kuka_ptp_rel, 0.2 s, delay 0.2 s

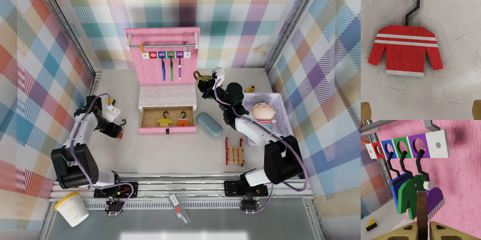R joints 21 83 52 34 -20 13, 410 -89 319, 76 65 4, 65 -73 -21, 6. L joints 12 81 57 -53 4 38, 276 350 102, 23 -3 -97, -43 -90 -8, 74. Camera -161 1 954, 50 0 -87, -1 -100 -1

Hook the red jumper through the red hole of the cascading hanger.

R: GRIP(0.0)
L: PTP_REL {A1 0.34, A2 1.67, A3 -0.21, A4 0.49, A5 -0.20, A6 0.73}
L: GRIP(74.0)
